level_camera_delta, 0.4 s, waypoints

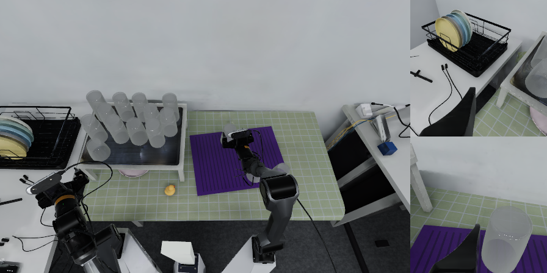R 153 930 585, -22 38 90, 97 0 24, 91. L -457 742 279, -53 46 71, 80 0 60, 91. Camera 1084, 2 86 52, 100 -2 0

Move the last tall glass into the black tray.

R490548545500501500501 L500500500500500500501
